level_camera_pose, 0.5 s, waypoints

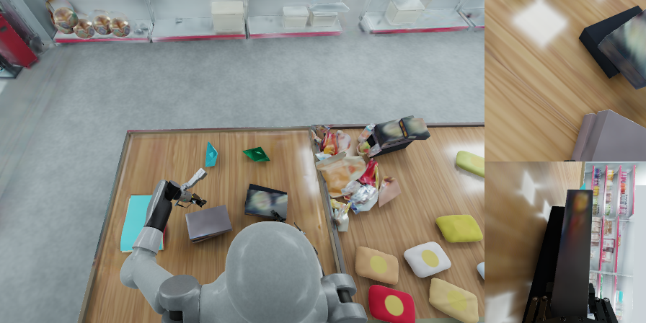R 163 1271 398, -57 17 81, -10 -99 14, 43. L -206 1233 458, 48 87 13, 65 -25 -72, 0. Camera 1332, 0 87 50, 100 0 0
R541818350443517581490401514043 L448808365548587513565475428000

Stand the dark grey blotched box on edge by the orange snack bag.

R541813350443514581492401511000 L448812363548587513565475428000
